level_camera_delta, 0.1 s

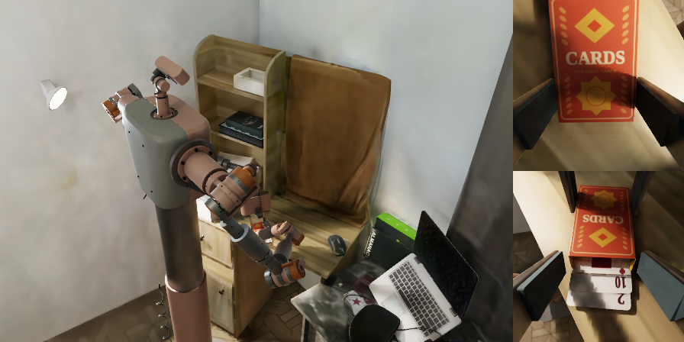R 37 1412 1541, -25 73 63, 92 -2 39, 65. L 8 1420 1618, 11 96 -25, -93 1 -36, 62. Camera 1438, 0 56 83, 100 0 0

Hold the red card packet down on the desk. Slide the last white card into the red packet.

R500500500500500500506 L500500500500500500494
